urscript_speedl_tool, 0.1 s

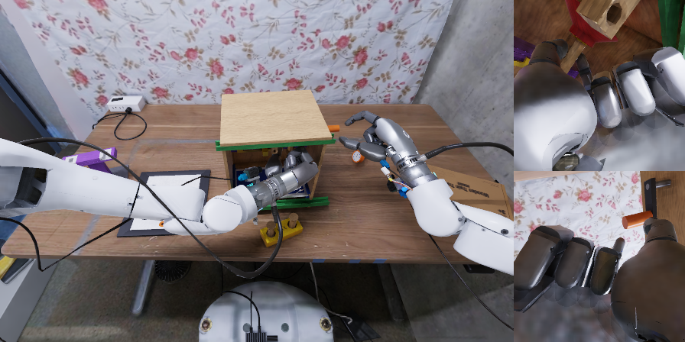R 228 395 499, -61 51 61, -40 46 -79, 35, tips -60 -142 229, -58 -185 231, -20 -142 134, -1 -145 130, 17 -145 120. L 84 409 481, 3 -43 90, 100 -1 -4, 14, tips -72 155 213, -73 180 215, -35 150 115, -16 152 116, 7 157 113. Camera 609, -1 74 68, 100 1 0

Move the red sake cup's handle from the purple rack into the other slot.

speedl(in_tool([-0.005, -0.026, 0.018, -0.16, -0.09, 0.24]), a=5) # right
rq_move(155) # right
set_thumb([0.000, 0.000, 0.000]) # right
set_index([0.000, 0.000, 0.000]) # right
set_middle([0.000, 0.000, 0.000]) # right
set_ring([0.000, 0.000, 0.000]) # right
set_little([0.000, 0.000, 0.000]) # right
speedl(in_tool([0.000, 0.000, 0.000, 0.00, 0.00, 0.00]), a=5) # left
rq_move(255) # left
set_thumb([0.000, 0.000, 0.000]) # left
set_index([0.000, 0.000, 0.000]) # left
set_middle([0.000, 0.000, 0.000]) # left
set_ring([0.000, 0.000, 0.000]) # left
set_little([0.000, 0.000, 0.000]) # left
